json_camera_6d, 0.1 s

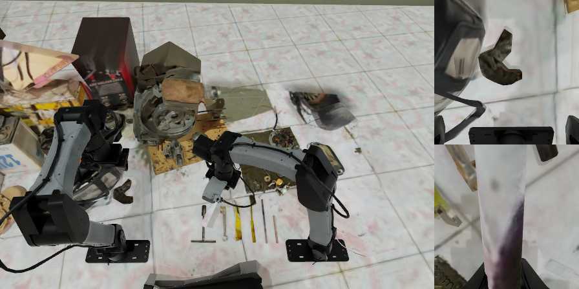R 19 146 871, -2 59 81, -91 -35 23, 20. L -338 73 795, -1 56 83, 100 0 1, 86. Camera 881, 1 -57 -82
{"right": {"position": [0.019, 0.146, 0.871], "rotation": [-0.414, 0.734, -0.539, -0.910, -0.346, 0.228], "gripper": 0.020}, "left": {"position": [-0.338, 0.073, 0.795], "rotation": [-0.008, -0.826, 0.564, 1.000, -0.001, 0.013], "gripper": 0.086}}

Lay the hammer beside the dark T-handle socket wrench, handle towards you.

{"right": {"position": [-0.068, 0.157, 0.861], "rotation": [-0.141, 0.803, -0.579, -0.988, -0.154, 0.027], "gripper": 0.000}, "left": {"position": [-0.338, 0.075, 0.794], "rotation": [-0.006, -0.824, 0.566, 1.000, 0.002, 0.014], "gripper": 0.089}}
